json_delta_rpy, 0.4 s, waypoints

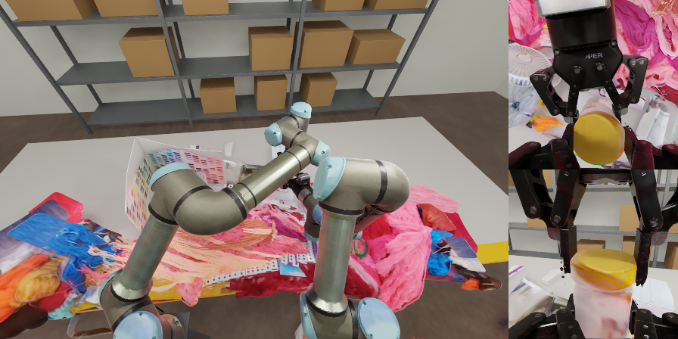R 614 -187 240, 93 25 -26, 26 -96 0, 50. L 606 -189 295, 0 0 -100, -9 100 0, 53. Camera -49 15 1033, 66 -3 -75, -5 -100 0

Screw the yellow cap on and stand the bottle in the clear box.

{"right": {"position": {"x": -14.2, "y": -3.3, "z": 4.0}, "rotation": {"roll": -0.1, "pitch": 0.1, "yaw": -0.1}, "grip": 0.84}, "left": {"position": {"x": 0.4, "y": -0.5, "z": 0.4}, "rotation": {"roll": 0.0, "pitch": 0.0, "yaw": -0.1}, "grip": 0.15}}
